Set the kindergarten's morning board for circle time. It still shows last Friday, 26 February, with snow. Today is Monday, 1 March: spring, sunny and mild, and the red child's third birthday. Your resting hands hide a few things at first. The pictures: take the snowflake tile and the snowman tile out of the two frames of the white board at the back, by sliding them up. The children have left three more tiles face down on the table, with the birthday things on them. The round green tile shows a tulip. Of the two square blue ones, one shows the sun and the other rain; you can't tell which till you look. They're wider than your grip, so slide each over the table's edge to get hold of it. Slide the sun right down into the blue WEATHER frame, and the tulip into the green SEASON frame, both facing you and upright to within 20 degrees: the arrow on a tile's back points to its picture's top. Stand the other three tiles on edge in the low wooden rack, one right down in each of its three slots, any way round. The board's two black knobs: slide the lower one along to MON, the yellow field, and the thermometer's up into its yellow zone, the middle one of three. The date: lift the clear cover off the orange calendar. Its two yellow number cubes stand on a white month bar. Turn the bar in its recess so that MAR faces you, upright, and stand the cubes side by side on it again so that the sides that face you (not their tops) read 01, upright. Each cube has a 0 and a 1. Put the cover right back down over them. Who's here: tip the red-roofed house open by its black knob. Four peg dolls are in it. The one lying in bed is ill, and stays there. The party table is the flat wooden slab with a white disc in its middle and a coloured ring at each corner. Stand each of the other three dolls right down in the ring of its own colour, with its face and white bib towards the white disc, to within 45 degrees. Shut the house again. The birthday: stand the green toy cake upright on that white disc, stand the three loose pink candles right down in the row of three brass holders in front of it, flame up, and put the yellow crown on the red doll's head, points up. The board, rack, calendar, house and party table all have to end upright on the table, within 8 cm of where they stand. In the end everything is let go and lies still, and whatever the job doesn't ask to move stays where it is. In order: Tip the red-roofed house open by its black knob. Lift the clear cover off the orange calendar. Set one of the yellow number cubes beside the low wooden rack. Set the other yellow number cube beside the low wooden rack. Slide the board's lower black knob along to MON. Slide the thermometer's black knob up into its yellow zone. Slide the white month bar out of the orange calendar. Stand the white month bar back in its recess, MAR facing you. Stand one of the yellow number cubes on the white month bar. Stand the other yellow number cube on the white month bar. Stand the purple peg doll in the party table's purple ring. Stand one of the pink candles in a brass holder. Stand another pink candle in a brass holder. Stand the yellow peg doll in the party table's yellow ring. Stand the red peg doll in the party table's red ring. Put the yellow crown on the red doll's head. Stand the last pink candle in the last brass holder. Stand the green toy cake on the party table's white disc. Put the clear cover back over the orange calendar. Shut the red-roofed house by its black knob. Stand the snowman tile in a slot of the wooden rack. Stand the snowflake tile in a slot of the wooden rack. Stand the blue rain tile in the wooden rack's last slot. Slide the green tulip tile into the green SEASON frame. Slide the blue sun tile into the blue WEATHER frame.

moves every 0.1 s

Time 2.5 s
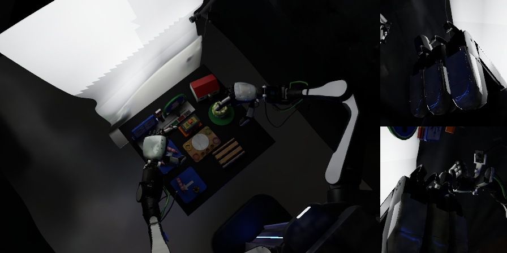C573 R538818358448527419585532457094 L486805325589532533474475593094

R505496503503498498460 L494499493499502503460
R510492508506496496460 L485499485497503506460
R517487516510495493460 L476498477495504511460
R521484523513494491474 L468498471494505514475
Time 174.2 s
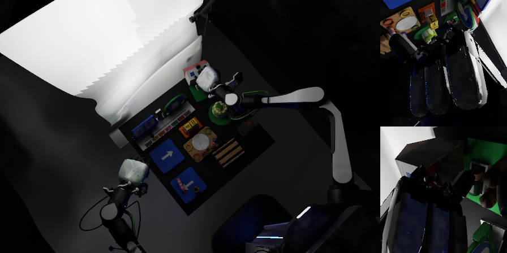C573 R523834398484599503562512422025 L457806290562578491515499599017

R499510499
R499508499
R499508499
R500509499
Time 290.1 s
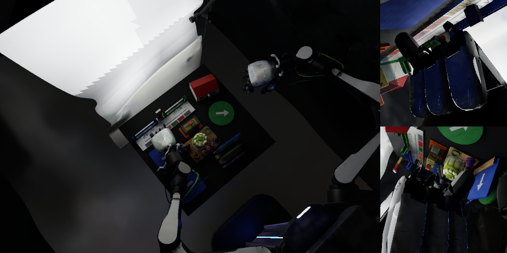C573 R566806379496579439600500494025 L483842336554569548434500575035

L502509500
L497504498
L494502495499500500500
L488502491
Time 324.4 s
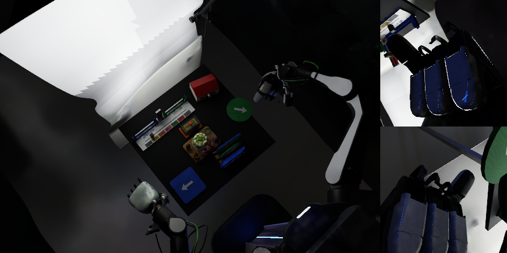C573 R571838384409529469484410460027 L467806278533576556414500551011

R505507501486506506500
R505510499485507507500
R505512497483507508500
R503514493483506507500
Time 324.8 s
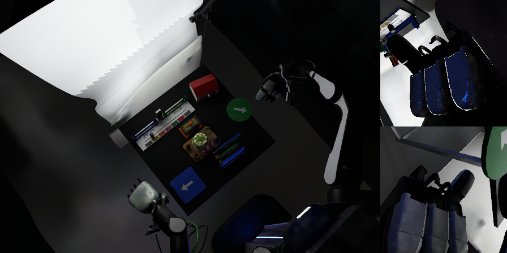C573 R573840385404513473492402480027 L467806278533576556414500551011

R501515490485505506500
R500515489487504505500
R499513490491502503500
R498511491493502502500
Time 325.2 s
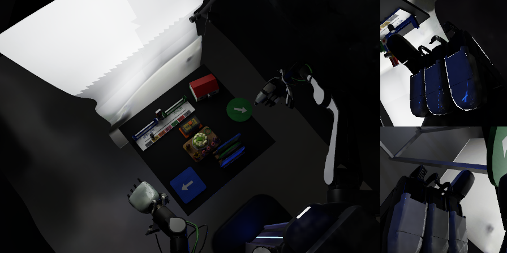C573 R573843382403503477498400494027 L467806278533576556414500551011

R496509492494502502500
R497507494495502502500
R498505496497501501500
R500503497
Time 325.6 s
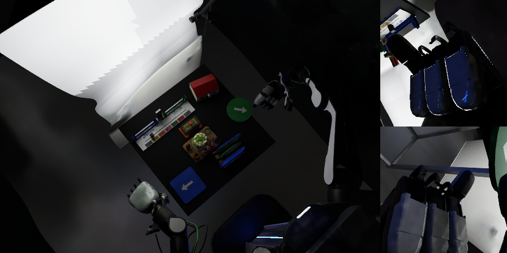C573 R572845380402500479500400500027 L467806278533576556414500551011

R501502499
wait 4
R496500500500498500500
R492500499500496500500
R486500497500496501500
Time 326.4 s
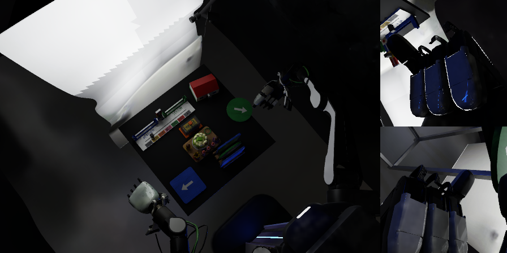C573 R571845380403501476499400500027 L467806278533576556414500551011

R484501495
R486501494
R491501496500499500500
R493499497
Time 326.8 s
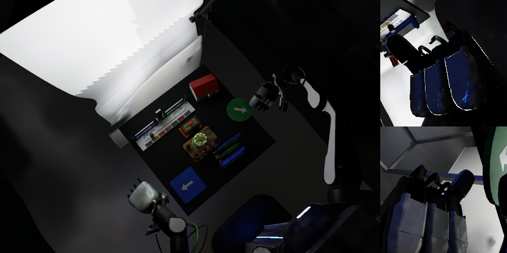C573 R566846378403500474500400501027 L467806278533576556414500551011

R492499499
R492498499501500500500
R492497499
R494497499
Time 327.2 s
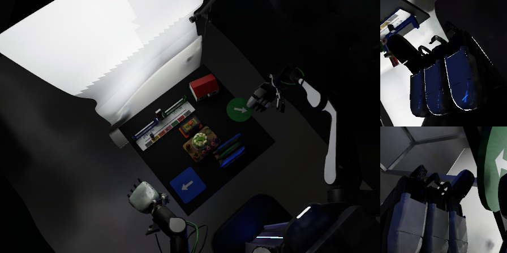C573 R563846377403500474500400500027 L467806278533576556414500551011

R495498500
R498499501501500500472
R499499501501500500472
R500499501501500500484
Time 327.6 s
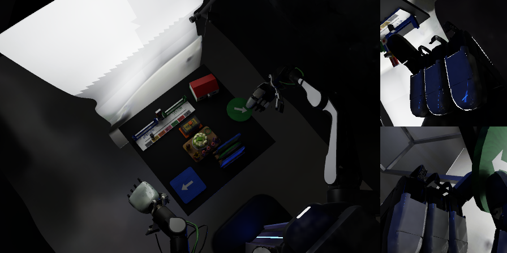C573 R562846377403500474500400500006 L467806278533576556414500551011

hold
hold
hold
hold
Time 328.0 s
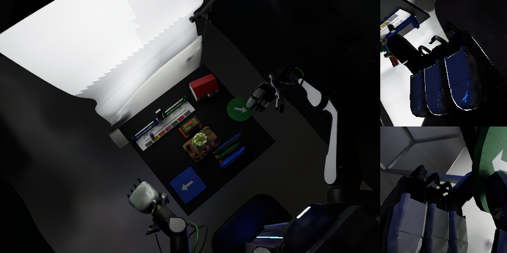C573 R562846377403500474500400499006 L467806278533576556414500551011

hold
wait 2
R502497501
R503495501
R502486500497501499498
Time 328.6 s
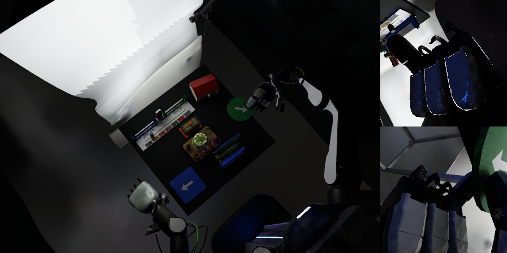C573 R563844377403501474499400500006 L467806278533576556414500551011

R500478498495502498498
R494471494490504496498
R490467492486507495498
R488468490485507495498
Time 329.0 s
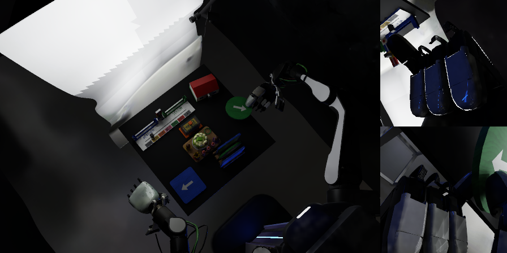C573 R560835375402504482493402517006 L467806278533576556414500551011

R488470488485507495498
R487472487485507495498
R487472486484507495498
R487473487484507495498 L506495511504502499517
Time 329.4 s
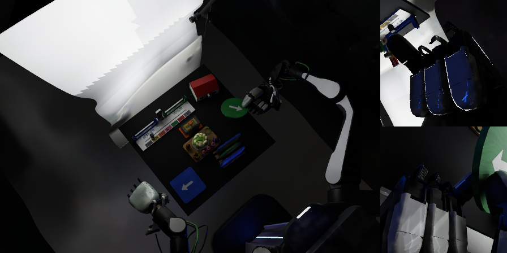C573 R554825370401510493488409539006 L467806279533576556414500551013

R487474487484507494498 L511490522507504499517
R489478489486505495498 L514485529508505499513
R491481490489504497498 L516482533508506499509
R492484491490504497498 L517480536510506498506
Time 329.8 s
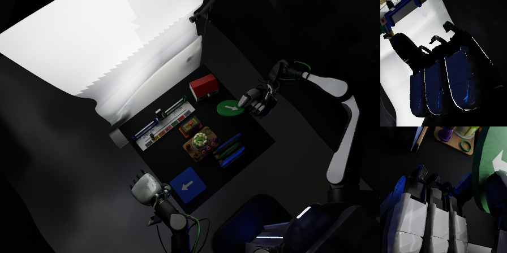C573 R549818366401517500486419557006 L470800288536570561417495555023

R495489493493503498498 L513485526508504499505
R495489493493503498498 L513486524505505500505
R493488493491504497498 L514484527505506501500
R491485491490504497498 L517479535507507500500
